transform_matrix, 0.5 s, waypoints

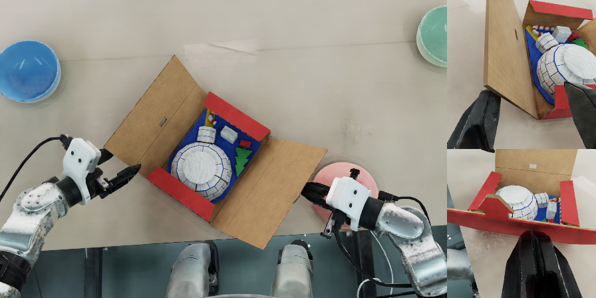R 219 -118 153, 43 82 -38, 89 -46 2, 0. L 294 180 106, 54 -69 -48, -67 -70 25, 53. Camera 140 12 826, 22 -1 -98, -5 -100 0
right matrix: 0.162 0.889 0.429 0.219 0.345 -0.458 0.819 -0.118 0.925 0.015 -0.380 0.153; gripper: 0.000
left matrix: 0.508 -0.668 0.544 0.294 -0.184 -0.701 -0.689 0.180 0.842 0.250 -0.479 0.106; gripper: 0.053

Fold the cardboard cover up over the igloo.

right matrix: 0.141 0.942 0.304 0.254 0.379 -0.335 0.863 -0.074 0.915 -0.006 -0.404 0.169
left matrix: 0.350 -0.766 0.540 0.264 -0.331 -0.640 -0.693 0.139 0.876 0.064 -0.477 0.124
